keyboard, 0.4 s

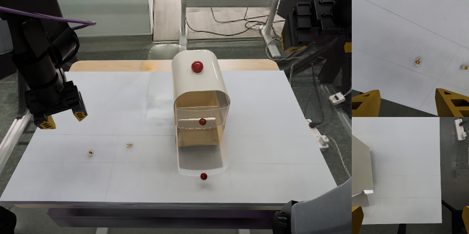R 256 245 394, 2 89 46, 100 -1 -3, 93. L -264 429 386, -3 100 8, 92 0 40, 49. Camera 559, -1 74 67, 100 1 0

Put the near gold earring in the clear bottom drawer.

L> d8 f25 s1 k2 q3 x9
